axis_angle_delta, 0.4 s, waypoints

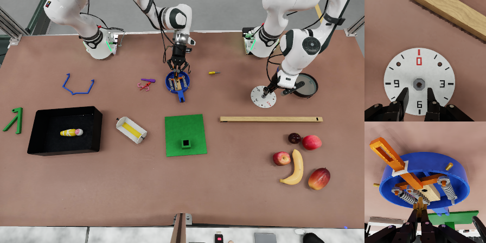R 227 -25 70, 75 -14 -65, 17 99 -2, 10. L 334 501 63, 0 0 -100, 46 -89 0, 32. Camera 819 26 939, -33 -2 -94, 0 100 -2

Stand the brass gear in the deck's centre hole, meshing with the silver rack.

right position: -0.1 0.7 -1.5; rotation: 0.67 -0.26 -0.70 1.3; gripper: 0.0
left position: 0.0 0.0 0.0; rotation: 0.07 0.69 0.72 0.1; gripper: 3.1
